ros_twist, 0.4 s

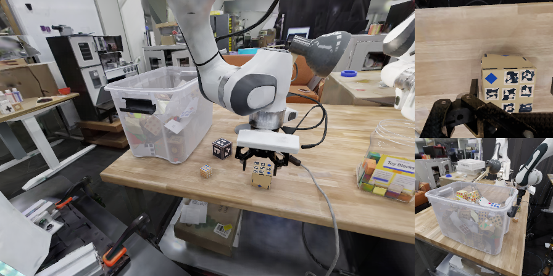R 520 -278 44, 1 2 -100, -28 96 1, 86. Camera 69 -414 425, 71 51 -49, 56 -83 -5

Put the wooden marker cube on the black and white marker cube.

twist: {linear: {x: -0.001, y: 0.000, z: 0.001}, angular: {x: 0.00, y: 0.00, z: 0.00}}
gripper: {position: 0.043}
